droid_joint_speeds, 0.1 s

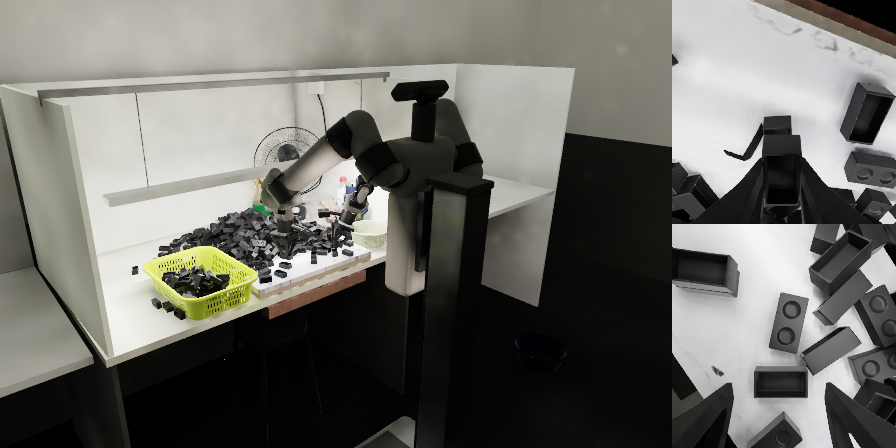R joints -53 37 -75 -80 45 32 -18, 478 -119 48, 23 35 -91, 84 -54 1, 58. L joints -46 21 -52 -65 -50 -38 -69, 494 88 53, -1 0 -100, -35 94 1, 21. Camera -848 990 753, 72 -60 -34, -64 -77 0

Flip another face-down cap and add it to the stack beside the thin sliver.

[0.00, 0.00, 0.00, 0.00, 0.00, 0.00, 0.00, 0.35, 0.02, -0.02, 0.01, 0.05, -0.06, -0.02, 0.04, 0.83]
